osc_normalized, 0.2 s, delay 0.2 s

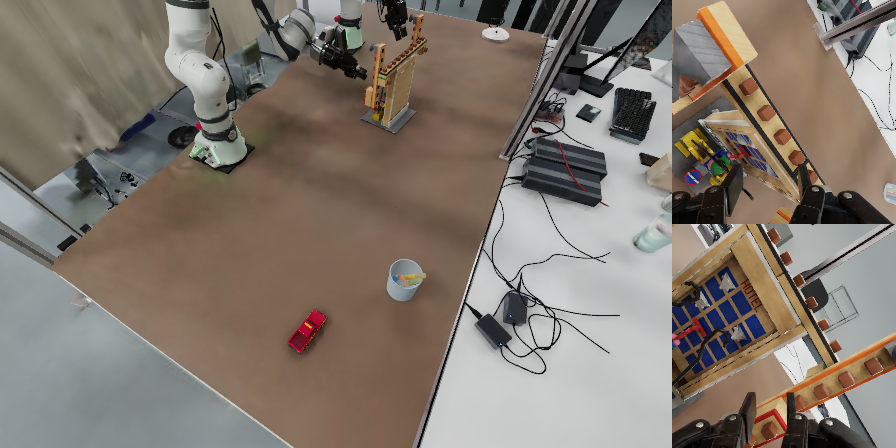R 370 -78 221, 98 -6 -19, 13 -50 85, 30. L 451 68 318, 54 -26 -80, 58 -57 58, 50. Camera 850 -1135 850, -29 50 -82, 87 49 -1

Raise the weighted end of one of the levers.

[-0.007, 0.039, -0.039, -0.231, -0.016, 0.059, 0.46, -0.032, 0.093, -0.035, 0.137, -0.151, -0.091, -0.13]
